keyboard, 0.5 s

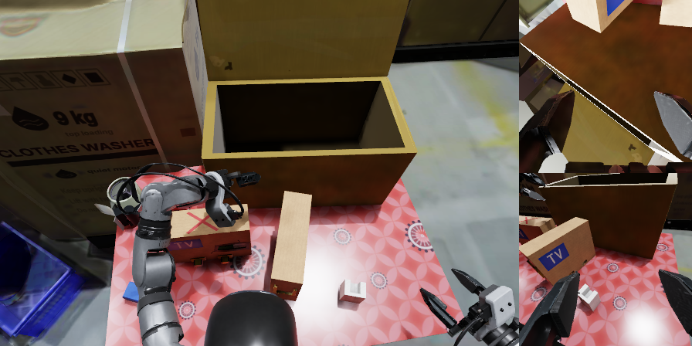R 354 640 162, -46 28 84, 88 7 46, 80. L -41 627 394, 61 59 52, -76 61 21, 80. Camera 899, 0 83 55, 100 0 0

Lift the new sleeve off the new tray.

L> d8 f7 s5 i3 e18 j8
